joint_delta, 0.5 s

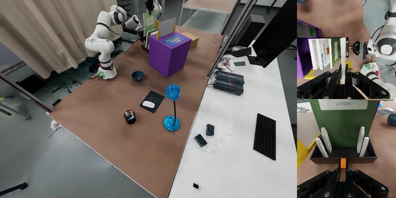R joints 108 57 -18 -67 -25 98 127, 78 148 102, 66 -26 -71, -37 -93 0, 15. L joints -15 -21 -44 -108 -15 84 56, 156 112 462, -9 10 -99, -92 37 12, 12. Camera 856 -1144 861, -29 51 -81, 87 49 -1

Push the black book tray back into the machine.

R499501500504500498498485 L508588443514557522435488
